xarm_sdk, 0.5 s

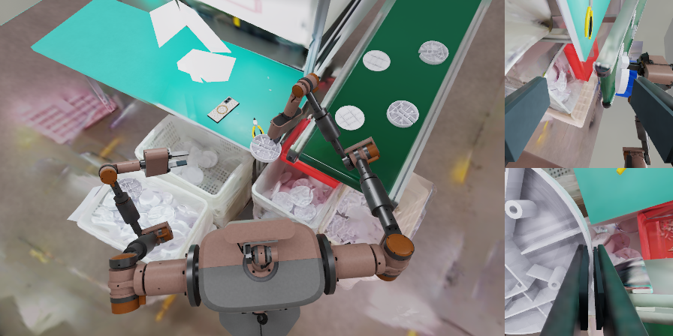R 540 -123 563, -4 21 -98, 60 -78 -19, 3. L 487 266 562, 28 -90 -33, 13 -31 94, 59. Camera -122 21 1606, 46 -3 -89, -8 -100 -1
right.set_servo_cartesian([540.3, -123.3, 563.3, -168.8, -5.4, 36.5])
right.set_gripper_position(33)
left.set_servo_cartesian([487.0, 266.5, 562.2, 109.4, 2.0, 18.0])
left.set_gripper_position(647)

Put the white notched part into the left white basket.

right.set_servo_cartesian([536.4, -48.9, 560.4, -165.3, -5.5, 24.2])
right.set_gripper_position(0)
left.set_servo_cartesian([499.9, 131.9, 589.6, 105.6, 0.7, 6.6])
left.set_gripper_position(658)
